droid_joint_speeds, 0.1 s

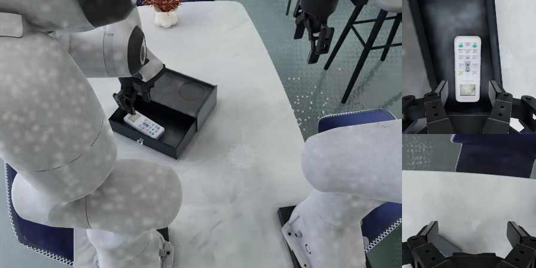R joints 1 -41 0 -154 -1 113 44, 326 -228 319, -1 -1 -100, -100 -3 1, 85. L joints -12 -4 6 -157 1 153 83, 392 189 118, 0 0 -100, -71 71 0, 52. Camera -245 110 816, 58 -9 -81, -15 -99 0

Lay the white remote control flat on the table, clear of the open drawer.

[0.00, 0.00, 0.00, 0.00, 0.00, 0.00, 0.00, 0.00, -0.02, 0.32, 0.00, 0.01, -0.07, 0.29, 0.04, 0.38]
